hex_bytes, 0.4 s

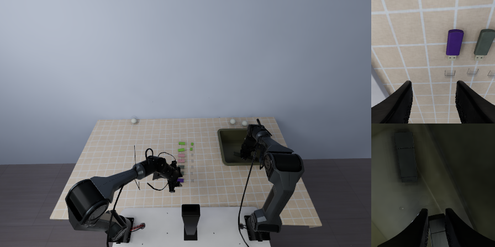R 328 813 411, 0 100 -8, -42 -7 -91, 19. L -37 783 257, 39 92 -2, 3 1 100, 41. Camera 866, -1 78 62, 100 1 0

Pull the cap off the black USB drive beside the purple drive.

7768AF56F90472972DFFF800800800800800800935
